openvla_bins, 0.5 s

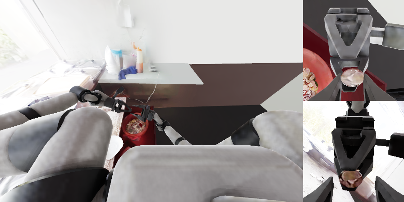R -112 53 543, -91 -29 -30, 30 -95 3, 45. L -130 52 533, 89 37 28, 28 6 -96, 24. Base. Camera 513, 0 -70 -71

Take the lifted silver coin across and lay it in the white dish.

122 125 125 128 128 129 131 127 128 127 126 128 125 52 128 128 128
